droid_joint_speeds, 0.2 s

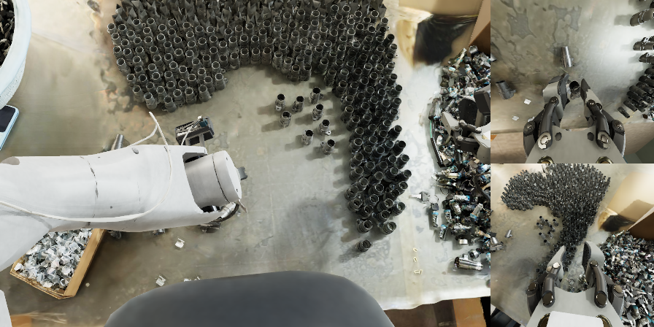R joints 69 -64 -122 -112 29 -24 -43, 472 -390 245, 80 34 -50, 40 -92 0, 31. L joints -32 -85 48 -98 -109 32 12, 424 13 88, 30 -12 -95, 23 -96 19, 19. Camera 181 -8 935, 31 -2 -95, -6 -100 0

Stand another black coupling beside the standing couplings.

[0.00, 0.00, 0.00, 0.00, 0.00, 0.00, 0.00, 0.74, 0.14, -0.29, -0.04, 0.09, 0.33, -0.09, 0.47, 1.00]
